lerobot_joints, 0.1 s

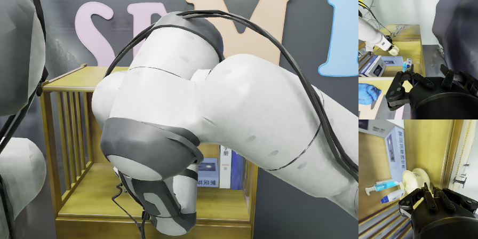R joints -75 -58 122 -132 -16 191 -3, 480 86 28, 71 0 -71, -71 0 -71, 15. L joints 29 -63 -11 -159 -24 121 28, 346 369 388, 46 1 -89, 0 100 1, 88. Camera -426 -48 566, 96 6 -29, 6 -100 0
{"right_j1.pos": -74.9, "right_j2.pos": -57.6, "right_j3.pos": 121.8, "right_j4.pos": -132.5, "right_j5.pos": -16.0, "right_j6.pos": 190.9, "right_j7.pos": -3.1, "right_grip.pos": 17, "left_j1.pos": 29.1, "left_j2.pos": -63.0, "left_j3.pos": -11.5, "left_j4.pos": -159.3, "left_j5.pos": -23.9, "left_j6.pos": 121.2, "left_j7.pos": 28.4, "left_grip.pos": 100}

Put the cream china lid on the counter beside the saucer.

{"right_j1.pos": -69.3, "right_j2.pos": -53.9, "right_j3.pos": 118.6, "right_j4.pos": -136.7, "right_j5.pos": -15.2, "right_j6.pos": 189.2, "right_j7.pos": -2.4, "right_grip.pos": 60, "left_j1.pos": 29.1, "left_j2.pos": -63.0, "left_j3.pos": -11.5, "left_j4.pos": -159.3, "left_j5.pos": -23.9, "left_j6.pos": 121.2, "left_j7.pos": 28.4, "left_grip.pos": 99}
